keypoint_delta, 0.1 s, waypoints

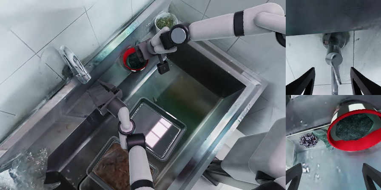R 23 734 441, -23 88 41, -88 0 -48, 82. L -174 671 245, -75 0 67, -66 -7 -74, 49. Camera 1086, 0 95 31, 100 0 0

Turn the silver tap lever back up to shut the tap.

R500500500504500502496501499 L505498493498497497504497504
